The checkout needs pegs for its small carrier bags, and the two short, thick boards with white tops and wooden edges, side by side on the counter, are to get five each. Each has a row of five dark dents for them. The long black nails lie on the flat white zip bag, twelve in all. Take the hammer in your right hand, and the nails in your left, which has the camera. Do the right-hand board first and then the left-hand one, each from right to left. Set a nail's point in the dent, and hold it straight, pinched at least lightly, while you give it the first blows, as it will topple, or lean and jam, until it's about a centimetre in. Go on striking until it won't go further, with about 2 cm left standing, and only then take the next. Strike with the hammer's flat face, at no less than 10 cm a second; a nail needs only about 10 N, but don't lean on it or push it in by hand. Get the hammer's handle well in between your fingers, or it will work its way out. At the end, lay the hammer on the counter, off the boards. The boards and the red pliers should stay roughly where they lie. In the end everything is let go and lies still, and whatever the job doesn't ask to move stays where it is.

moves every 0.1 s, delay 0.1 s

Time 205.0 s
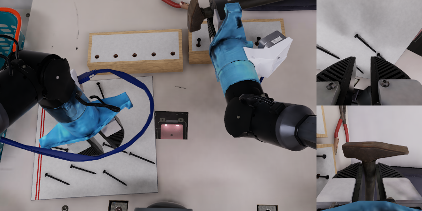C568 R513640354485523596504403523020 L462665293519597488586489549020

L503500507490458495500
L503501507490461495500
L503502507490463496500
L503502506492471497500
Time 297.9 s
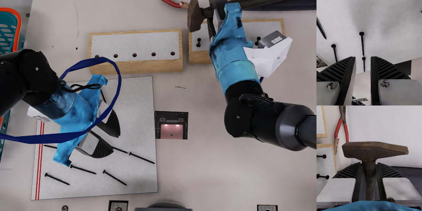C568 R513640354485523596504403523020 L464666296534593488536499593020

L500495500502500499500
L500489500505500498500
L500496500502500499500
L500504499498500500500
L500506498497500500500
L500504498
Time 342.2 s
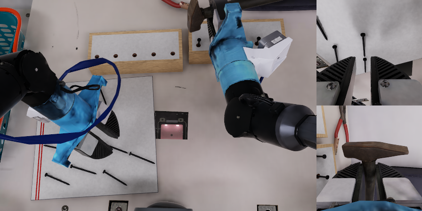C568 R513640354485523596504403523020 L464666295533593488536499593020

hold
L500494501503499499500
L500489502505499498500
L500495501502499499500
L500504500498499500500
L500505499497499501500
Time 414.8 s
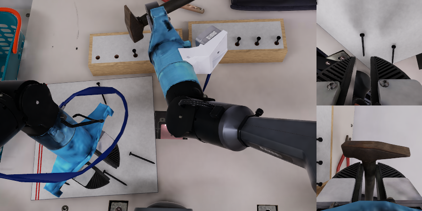C568 R484639351473524593491403523020 L464665281530594484551499586019

hold
hold
hold
hold
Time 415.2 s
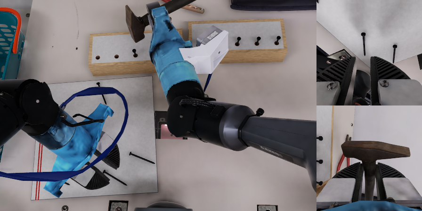C568 R485639352474525593491403523020 L464665281530594482550500586019

hold
L500507500
L499514500
L499522500500500501495
L499527500501500501495
L499524501502500500494
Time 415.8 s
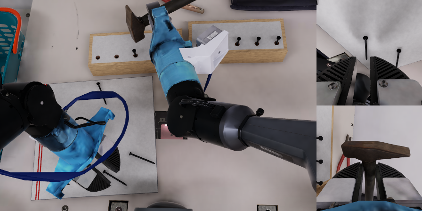C568 R485639352474525593491403523020 L464669280529594480550503587017

L500520502
L500513501
L499509501
L499505501
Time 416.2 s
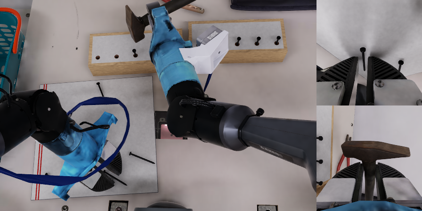C568 R485639352474525593491403523020 L464674280530594481550501587012

L499504500
L499503500
L499503500
L499502500
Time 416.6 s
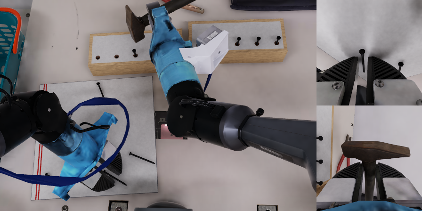C568 R485639352474525593491403523020 L464675281530594482550501587012

L499502499500500501488
L499502499500500501488
L499502500
L499502501
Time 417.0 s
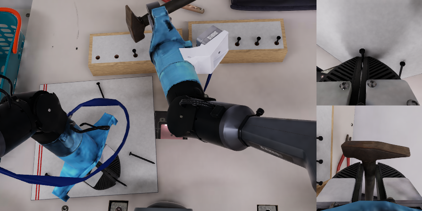C568 R485639352474525593491403523020 L464675280530594481550501586001

L499502501
L499502501
L499502501
L499502501
L499494502506499499499
L499487504511499497499
L495480509522503496499
L492475514530507497499
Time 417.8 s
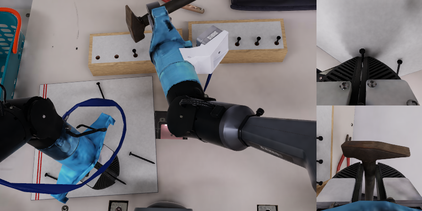C568 R485639352474525593491403523020 L463673281532594489549494587001

L487475519536510500499
L485475523540512502499
L482476527541512504499
L481476530541512506499
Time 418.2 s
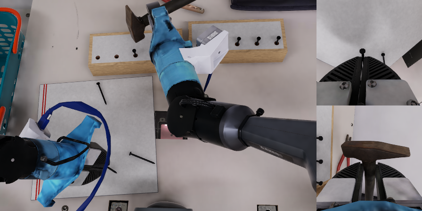C568 R485639352474525593491403523020 L459666286534591521557462573001

L480476534541512509499
L480474536541512512499
L480474539539512516499
L480473541538512519499
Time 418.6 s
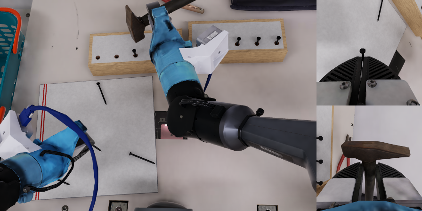C568 R485639352474525593491403523020 L452661296531578554569442544001

L483472543536513522499
L485473544533514525499
L489474543530517527499
L494477542527518529499
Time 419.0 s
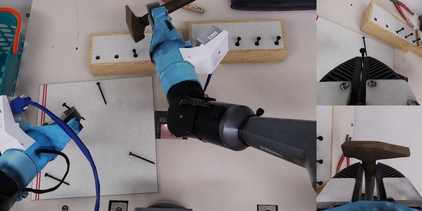C568 R485639352474525593491403523020 L446655310524559577586450512001

L502480538525522529499
L508482535524525528499
L517485529522529524499
L524488523519533521499
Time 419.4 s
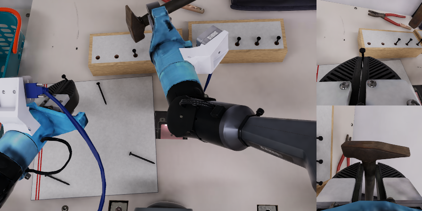C568 R485639352474525593491403523020 L445651322527546585596480481001

L530493513515534514499
L533495508512535509499
L527497507508526503499
L520499507504518501499
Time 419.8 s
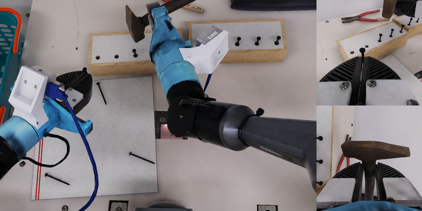C568 R485639352474525593491403523020 L454653325550542576584498446001

L510498507502509500499
L503496506502504500499
L501494505
L500493505
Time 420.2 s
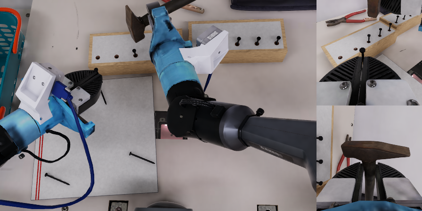C568 R485639352474525593491403523020 L457654326558541570578497437001

L500493505
L500493505
L500495504
L500497502
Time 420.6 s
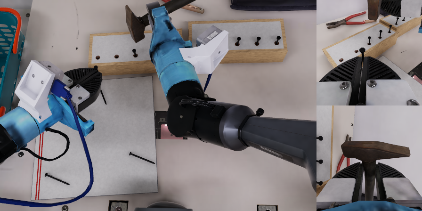C568 R485639352474525593491403523020 L458653327558540571577498437001

hold
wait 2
R500497499 L503500507
R500494499501500500490 L505501514
R496488499502500500490 L509503526
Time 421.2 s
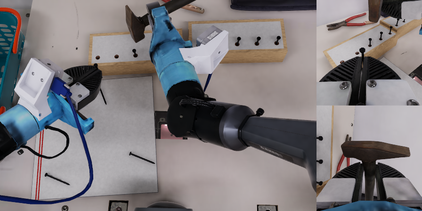C568 R485639352474525593491403523020 L458653328559540570577499436001

R492482499503499501490 L511505534
R483478498504499501490 L510508534
R475478496504498501490 L509510529
R467483495504498500490 L506511519
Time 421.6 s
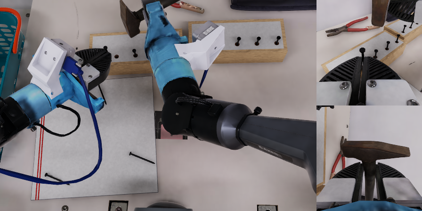C568 R482634352473521594492402520020 L462654338560539570577498436001

R462492495503498499490 L504510511500499502499
R468501495 L502508505
R475505495 L501505502
R486505497 L501503501
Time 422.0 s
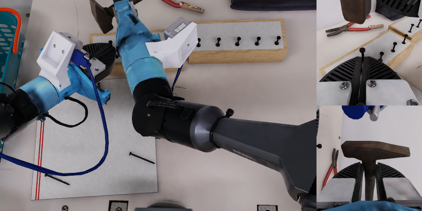C568 R470630351471517594492402516020 L463657342558540571577499437001

R494503499
hold
hold
hold
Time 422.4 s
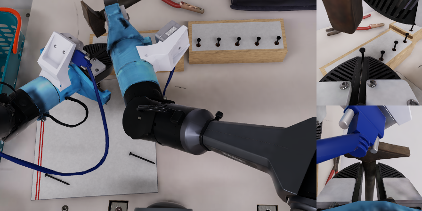C568 R468631350471518594491402516020 L463657342558540571577500437001

hold
hold
hold
hold
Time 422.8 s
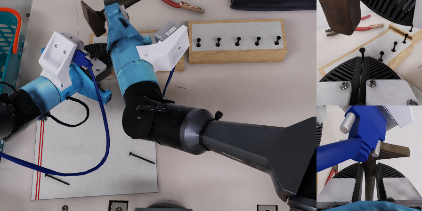C568 R468631350471518594491402516020 L463657342558540571577500437001

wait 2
L500501500
L500503499
L500504500
L500504499
L501503499
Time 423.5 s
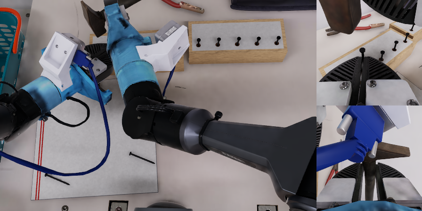C568 R468631350471518594491402516020 L463658343558540571578500437001

L501501498
R509547497494501496490 L501501498
R518595493488503492490
R508540497495501497490
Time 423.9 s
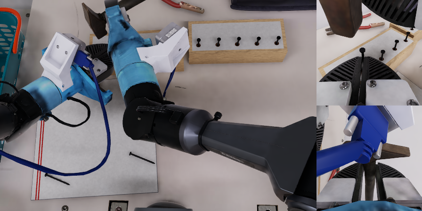C568 R468636350471520594490402518020 L463658343558540571577501437001

R494465502504498503490
R492453502506497501490 L500496500
R495462502505498502490 L500496500
R510527498497502498490 L500499500
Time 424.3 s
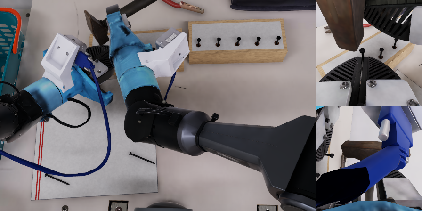C568 R468638350471521593489402519020 L463659342558541571577500437001

R521591494488505492490 L500501500
R510540497495502496490
R494466501504498502490
R492453502506497500490 L501497501
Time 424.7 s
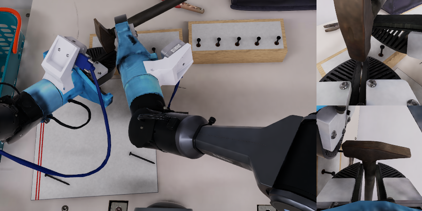C568 R470644350473524593489403522020 L463660342558541571577500437001

R494463502505498502490 L501498501
R509527497496502498490 L501500501
R521591493488504493490 L501501501
R510540497494502497490
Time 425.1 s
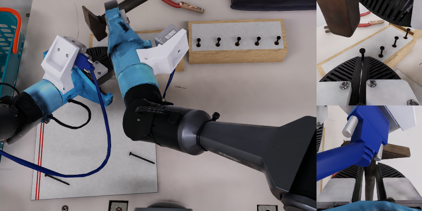C568 R468638350472521594489402518020 L463660342558541571577500437001

R494466502504498503490
R491454502506497500490 L501497501
R494462502505498502490 L501497501
R509527497497502498490 L501499501
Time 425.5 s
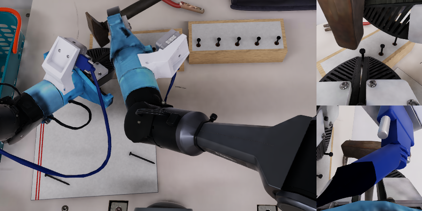C568 R468639350471522593489403519020 L463661342558541571578500437001

R521591493488504493490 L501502501
R510540497494502497490 L501502501
R494466501503498502490 L500502501
R491455501505496500490
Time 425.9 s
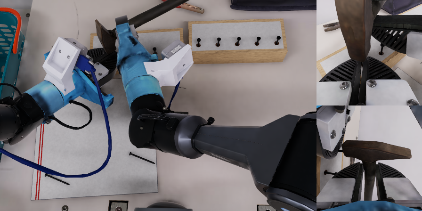C568 R470646350474524593489403522020 L463662342558541571577500437001

R494463501505498501490
R499480501503500502490
R501496500
R502499499
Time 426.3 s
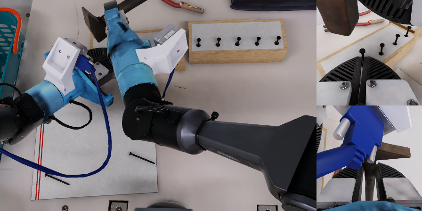C568 R467635350471520594489402517020 L463661342558540571577500437001

R502499500
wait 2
L500500500500500500519
L500500500500500500519
L500501500500500500513
L499504499
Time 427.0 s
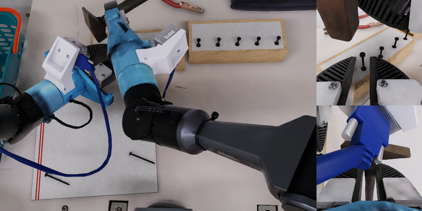C568 R467635350471520594489402518020 L464660343559538571577500436018

L498504499
L498504499
L499503499
R501497500 L492499489499498501500
R501495500501501500490 L486495479500495501500
R501495499 L464492484499486502500
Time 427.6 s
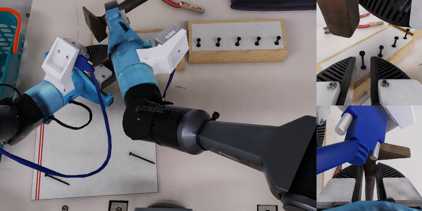C568 R467635350471520594490402518020 L463660341558539572578499437019

R500497499 L445491495498479504500
R508542497495502496490 L430492507496472504500
R516586494489503492490 L425494511495469503500
R504538497495501496490 L423497509493468501500
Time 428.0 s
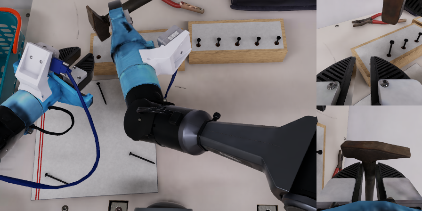C568 R470638350474521594490402519020 L446657341539542582590503456019

R488474501503497501490 L422496508493468500500
R485454502506496501490 L423495503492467498500
R488463502505497501490 L425495497492467497500
R502527497497500497490 L428495489492466494500
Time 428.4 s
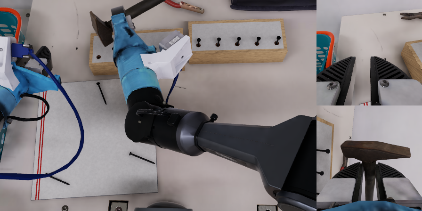C568 R469637351474521594490402519020 L421657343508550586599502490019

R513588493489502492490 L430496483492466492500
R503544496494500496490 L436496474492466490500
R488477500502497501490 L442497468491466488500
R484454502506496501490 L452498460492466486500
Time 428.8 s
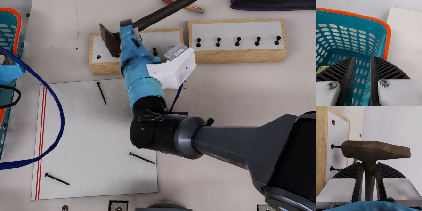C568 R472648350476526594489404524020 L399657338480559578596496528019

R488463502505496501490 L460499454492466484500
R502530497497499496490 L475500448493467482500
R513593492488502491490 L486500444494468480500
R503547495494500495490 L503501441495470478500
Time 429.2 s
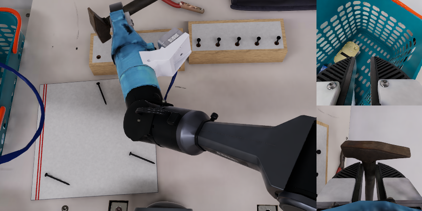C568 R470641351474522594490403520020 L386657324464571561577486562019

R490478500502497501490 L515502440496472476500
R493457503506496500490 L532505441498476475500
R501464504505497501490 L545508442498480474500
R510482504503499500490 L558512446499486475500
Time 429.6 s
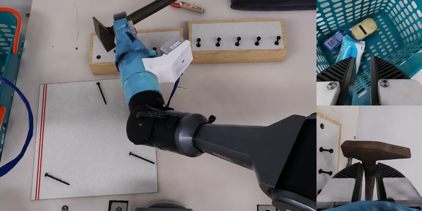C568 R470641350474523594490403521020 L391657305467582547550473582019

R514498504 L566513451501490475500
R512505503 L571514458501497477500
R506504502 L550511473500501484500
L527507486499502492500
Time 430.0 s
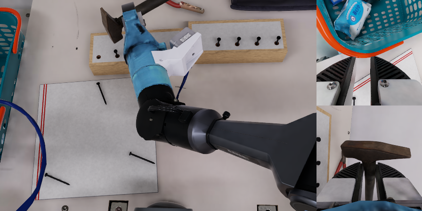C568 R475639352475521594490402519020 L410659290484587546533461586019

R497500499 L510503494
R496501499 L503501497
R496502499 L502502496
R497502499 L501502496
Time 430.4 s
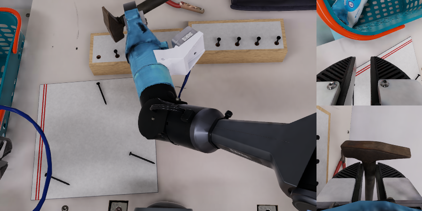C568 R475638352474521594490402519020 L415660289489588547532459585019

R498502500 L501502496
L501502497
L500501498
hold
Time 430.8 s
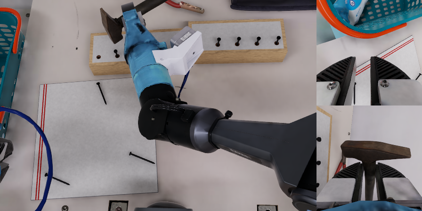C568 R474639351473522594489403519020 L415660288489588546532459585019

hold
hold
R503500500 L503497508498499495500
R507500500 L507495515496498491500
R514499500 L529492524495502484500
